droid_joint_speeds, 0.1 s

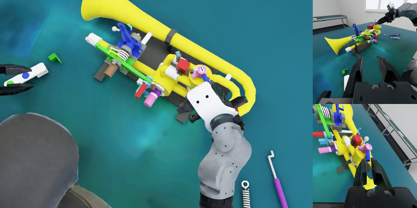R joints -26 -36 -3 -23 -5 40 48, 361 -142 171, 77 48 -41, 63 -60 49, 9. L joints 64 92 33 -9 -79 -29 -51, 223 213 180, 57 -76 -31, -80 -60 2, 32. Camera 6 -175 949, 33 14 -93, 40 -92 0

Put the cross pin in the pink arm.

[0.00, 0.01, 0.02, 0.00, 0.00, 0.00, -0.04, 0.71, 0.00, 0.00, 0.00, 0.00, 0.00, 0.00, 0.00, 0.61]
